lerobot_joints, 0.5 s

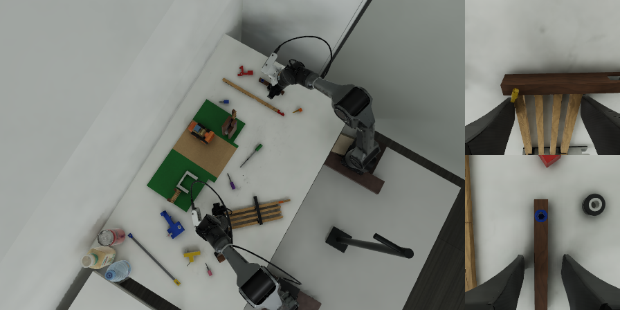R joints -16 116 -72 9 37 -21, 409 -396 17, 25 -1 -97, -4 -100 0, 36. L joints -17 113 -70 -17 59 -51, 304 152 22, -17 -18 -97, 67 -74 1, 65. Camera 291 131 1440, 8 -14 -99, -86 -50 0
{"right_j1.pos": -15.6, "right_j2.pos": 115.9, "right_j3.pos": -72.3, "right_j4.pos": 9.1, "right_j5.pos": 36.7, "right_j6.pos": -21.2, "right_grip.pos": 41, "left_j1.pos": -17.3, "left_j2.pos": 112.6, "left_j3.pos": -70.4, "left_j4.pos": -16.5, "left_j5.pos": 59.4, "left_j6.pos": -50.6, "left_grip.pos": 74}

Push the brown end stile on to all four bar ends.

{"right_j1.pos": -15.1, "right_j2.pos": 116.0, "right_j3.pos": -72.1, "right_j4.pos": 9.5, "right_j5.pos": 36.0, "right_j6.pos": -22.1, "right_grip.pos": 0, "left_j1.pos": -17.3, "left_j2.pos": 112.6, "left_j3.pos": -70.4, "left_j4.pos": -16.5, "left_j5.pos": 59.4, "left_j6.pos": -50.6, "left_grip.pos": 28}
